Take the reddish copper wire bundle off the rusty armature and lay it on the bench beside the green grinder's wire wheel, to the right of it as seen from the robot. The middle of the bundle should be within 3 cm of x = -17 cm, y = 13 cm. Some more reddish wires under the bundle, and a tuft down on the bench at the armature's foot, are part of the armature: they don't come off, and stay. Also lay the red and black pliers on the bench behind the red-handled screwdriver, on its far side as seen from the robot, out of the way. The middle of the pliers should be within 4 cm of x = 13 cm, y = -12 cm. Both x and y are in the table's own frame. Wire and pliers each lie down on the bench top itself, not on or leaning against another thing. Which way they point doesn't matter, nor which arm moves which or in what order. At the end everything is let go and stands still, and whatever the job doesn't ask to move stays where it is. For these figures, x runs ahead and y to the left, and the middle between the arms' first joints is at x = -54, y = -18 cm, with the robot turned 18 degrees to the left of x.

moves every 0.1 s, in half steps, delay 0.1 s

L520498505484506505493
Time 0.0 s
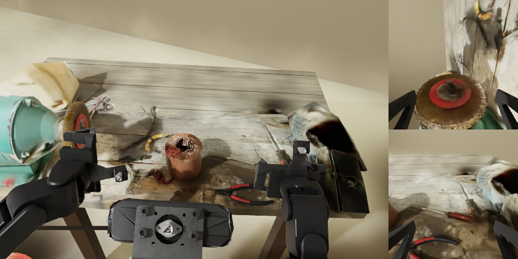C546 R555645364503537593600500496099e563670254 L444644371505536593498593465099e380638283

L540496508470510509493
L553468527476510507489
L555478525472512507493
L549492524468512510489
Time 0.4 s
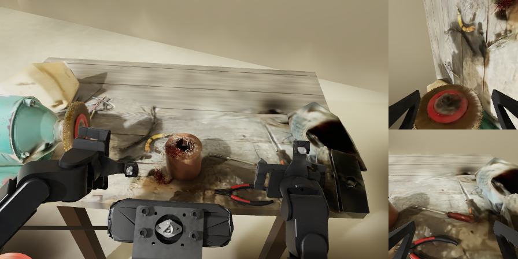C546 R555645364503537593600500496099e563670254 L455644371511560579487580441084e387637297

L547496524467512512493
L547496526469510512489
L547500526466510510493
L547504524465510512489e524422589
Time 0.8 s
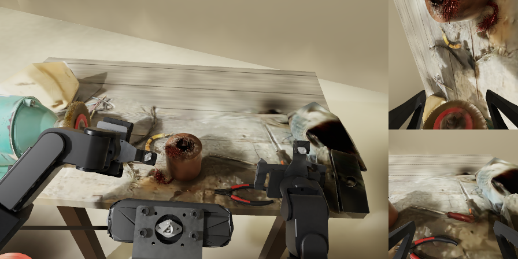C546 R555645364503537593600500496099e563670254 L466644373513579560476561425069e395629314

L543506528467510514493e522406589
L537504526467510518489
L537510524465508514493
L545512526467510514489
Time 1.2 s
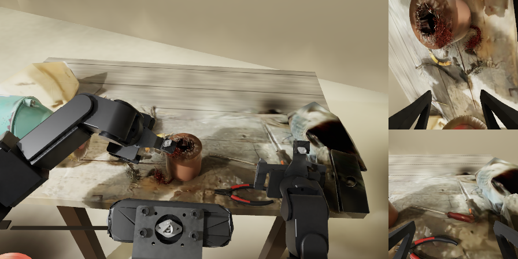C546 R555645364503537593600500496099e563670254 L476645375512592537464539415055e402613329

L541512526465508514493e557406567
L519508521481502511500e534424542
L511504523487502513500
L515510513479506511500
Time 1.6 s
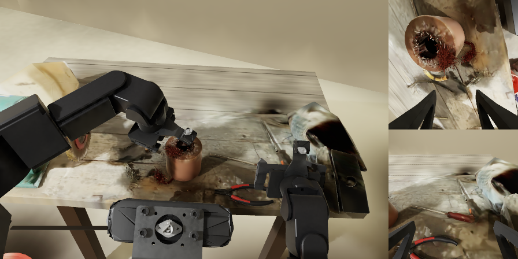C546 R555645364503537593600500496099e563670254 L482647377507598520456521412049e412600339

L523512517478504509500
L517498517490500504500e533438524
L505500514490500504500e525434519
L495498516493502510500
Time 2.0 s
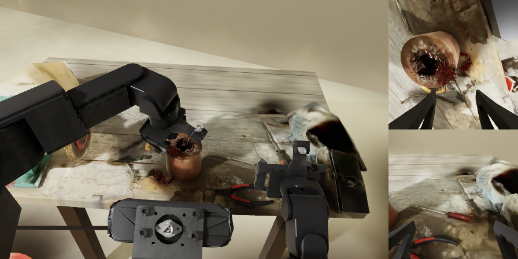C546 R555645364503537593600500496099e563670254 L486648378504599510453511412049e419593343

L503502518490498506500
L516506507490502504500e541458516
L512502509490502504500e543446514
L503492518492502508500
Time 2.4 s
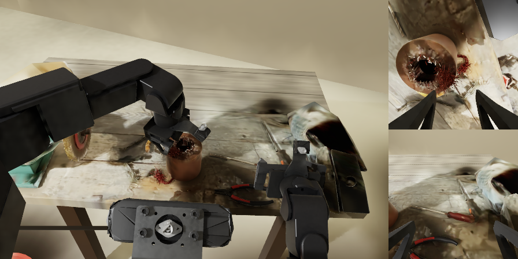C546 R555645364503537593600500496099e563670254 L489649379502600502450502413049e425587345

L503496516494500504500
L500502510
L496498506e506480502
L496498504e504480502
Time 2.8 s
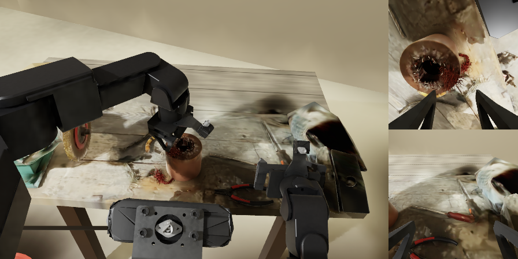C546 R555645364503537593600500496099e563670254 L490650379502600498450499414049e428583346

L492492508
L496492508
L498496504
L498496504
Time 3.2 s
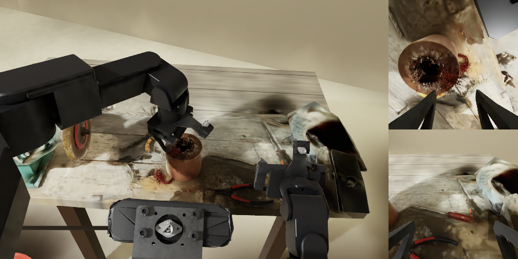C546 R555645364503537593600500496099e563670254 L490649380501600499450500413049e429582346

L498498504
hold
hold
hold
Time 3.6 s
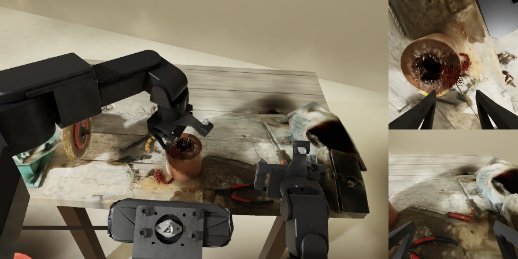C546 R555645364503537593600500496099e563670254 L489649381500600500450500413049e430582347

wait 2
L502514508
L505526516
L510534509498502498500
L512542497
L510540494494502498500e512522501
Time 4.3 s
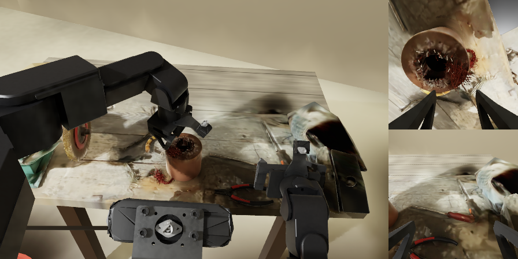C546 R555645364503537593600500496099e563670254 L489654384499600502449501414049e431584347

L506532494e510514501
L504524496
L504522494
L504524492
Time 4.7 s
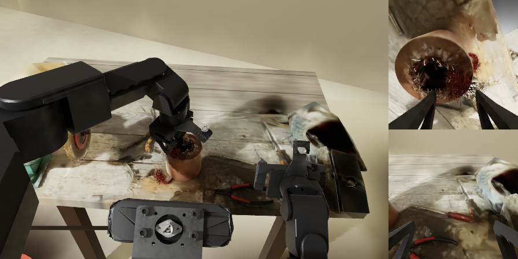C546 R555645364503537593600500496099e563670254 L489657384499600501449500414049e433586347

L508520492
L508514492
L508510494e504494502
L508510492498502496495e502494500
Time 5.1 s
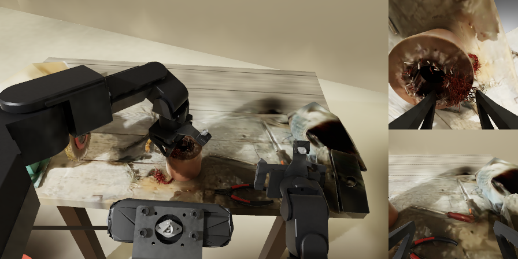C546 R555645364503537593600500496099e563670254 L490659384500600500449500414049e433587347

L502508494500502500495
L502506492500502502490
L502506492498502502490
L501506490498502500490
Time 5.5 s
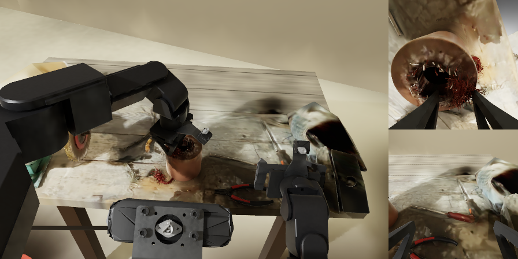C546 R555645364503537593600500496099e563670254 L490659384500600501449501414035e434586347

L504506492498502500490
L504506492498502500490
L504506494498500498490
L504506494498500498490
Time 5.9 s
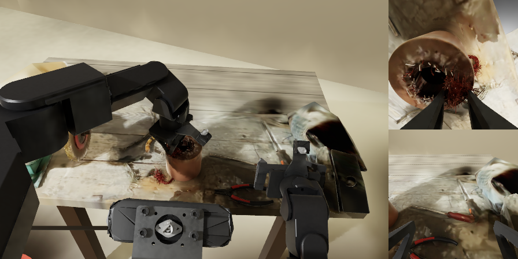C546 R555645364503537593600500496099e563670254 L489659384500600500448500415028e434586347

L504506494498500500495
L504506494498500500495
L504494494498500498495
L504480494498500498505
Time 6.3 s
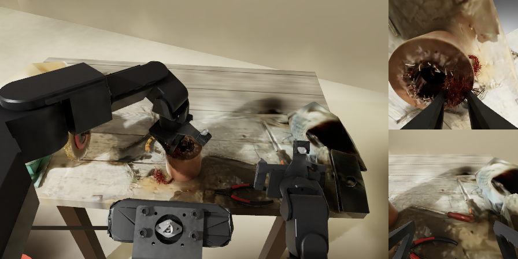C546 R555645364503537593600500496099e563670254 L490659383500600499448499414028e433585347

L496462494
L486446495
L484456503
L486478507
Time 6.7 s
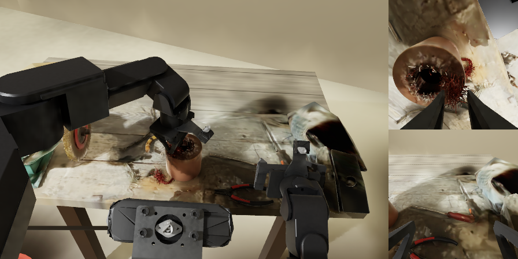C546 R555645364503537593600500496099e563670254 L489653382501600499448500415028e432582347

L496496502
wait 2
L498496500
hold
L471498487
L443500475
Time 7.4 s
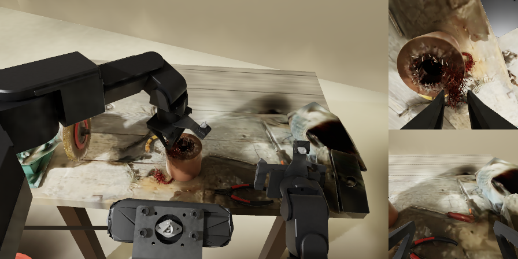C546 R555645364503537593600500496099e563670254 L488652382501600500447500415028e428580346

L426500472
L428502472
L440508465
L438512463
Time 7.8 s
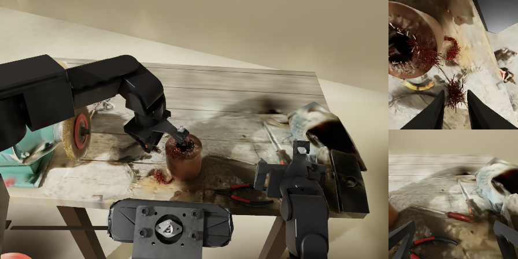C546 R555645364503537593600500496099e563670254 L474652377501600500448500415028e415580343

L453512474
L457520478
L455530478
L448542467
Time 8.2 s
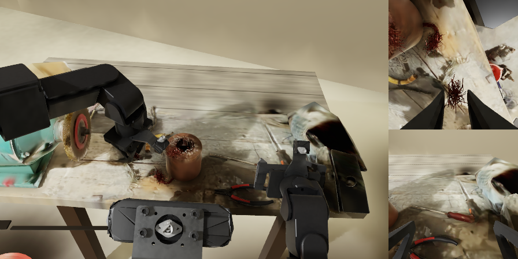C546 R555645364503537593600500496099e563670254 L464656372500600500447500415028e406583339

L457532478
L479538487e481520489
L490552495e494530492
L487564485
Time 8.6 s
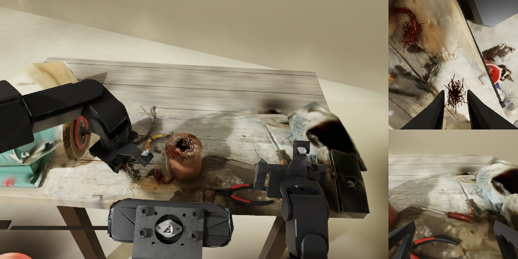C546 R555645364503537593600500496099e563670254 L456664370499600501447501415028e400589335

L489556483
L492538496
L494530506
L496528506
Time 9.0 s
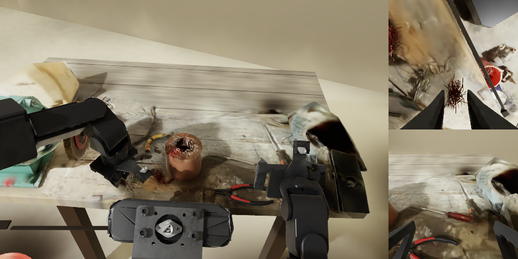C546 R555645364503537593600500496099e563670254 L456674368500600500446500416028e399595334

L498532500
L498524502
L500516506
L504516504e508500506
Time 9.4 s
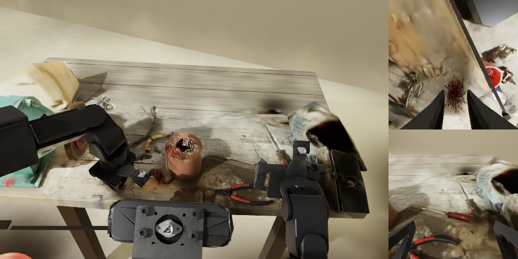C546 R555645364503537593600500496099e563670254 L454678367500600499447499415028e399598334

L504518504e508500506
L498518502
L500512506
L500508506
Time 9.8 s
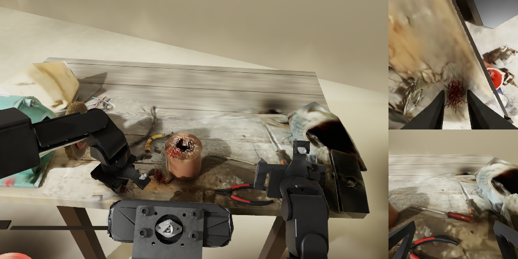C546 R555645364503537593600500496099e563670254 L455681368501600499447500415028e400598334

L502506504
L502506502
L500504502
L500506502
L502504502
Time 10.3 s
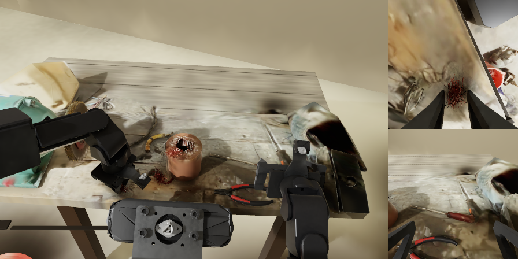C546 R555645364503537593600500496099e563670254 L455681368501600500447500415028e400598334

L502504500
hold
hold
hold
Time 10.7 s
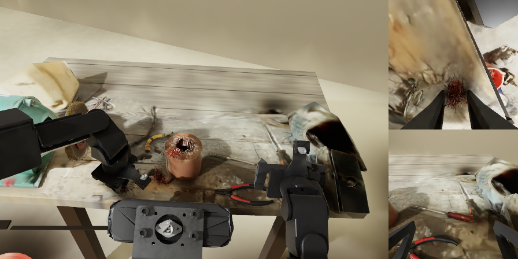C546 R555645364503537593600500496099e564669254 L455682368500600499448500415028e401599334

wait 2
R496506500494486494500 L500500500500500500516
R490510502487472489500 L500500500500500500516
R506510504487470481500 L500484500500500500511
R512508509489470479500 L500468500
